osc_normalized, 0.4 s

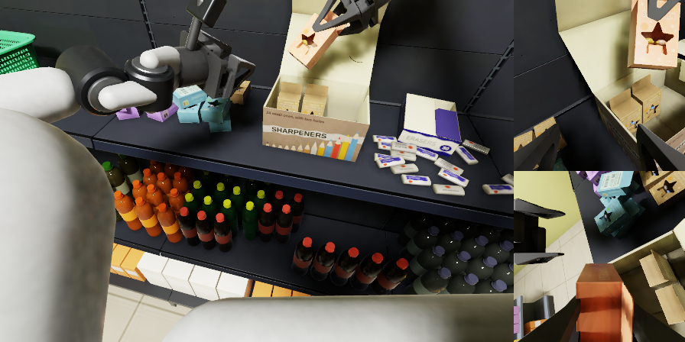R 574 -67 227, -1 80 -60, 66 -45 -61, 28. L 533 86 189, 70 -68 -21, -71 -67 -21, 63. Base. Camera 67 58 386, 69 -1 -73, -1 -100 0

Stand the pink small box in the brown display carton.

[-0.001, -0.083, -0.026, -0.158, -0.117, 0.102, 0.44, 0.085, 0.343, -0.041, 0.000, 0.128, 0.204, -0.42, 0.000, 0.000, 0.000]
